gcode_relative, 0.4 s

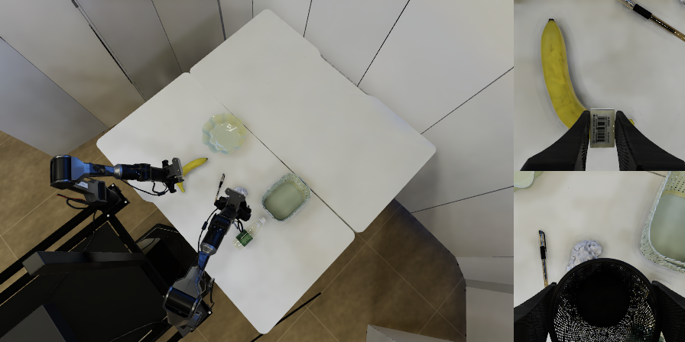R 409 -109 181, 45 22 -86, 43 -90 -1, 80. L 296 161 93, 39 -15 -91, -38 -93 -1, 21. Camera 332 -308 1364, 18 20 -96, 76 -65 1

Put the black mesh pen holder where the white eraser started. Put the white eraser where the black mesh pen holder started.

T1 G91 G1 X-0.1 Y-57.1 Z-0.5 A0.3 B-0.2 C-6.9 S39.1
T2 G91 G1 X38.0 Y39.8 Z-2.4 A0.2 B-0.1 C7.0 S0.0
